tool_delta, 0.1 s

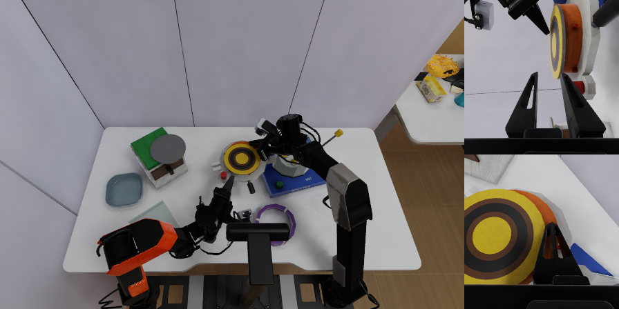R 83 776 532, -71 55 44, 52 -1 85, 0. L 13 763 378, 38 8 92, -4 100 -7, 26. Camera 943, 2 85 53, 100 -2 0

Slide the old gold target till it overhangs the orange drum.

R498485499500501499500 L500500500500500500501
